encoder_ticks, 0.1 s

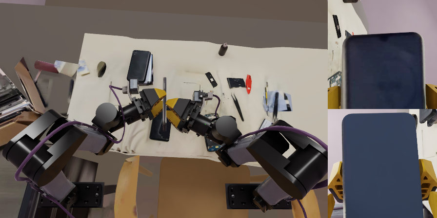R joints 39 105 19 86 -22 91, 262 -12 139, 47 88 0, -2 1 -100, 93. L joints -35 108 26 83 28 -91, 294 11 138, 46 -89 0, 1 1 100, 80. Camera 45 4 823, 30 0 -95, 1 -100 0
2495,3241,2264,3026,1794,3086,93,1649,3282,2338,2993,2365,1014,80

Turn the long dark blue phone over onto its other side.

2503,3241,2265,3025,1798,3086,93,1641,3282,2338,2993,2362,1014,65
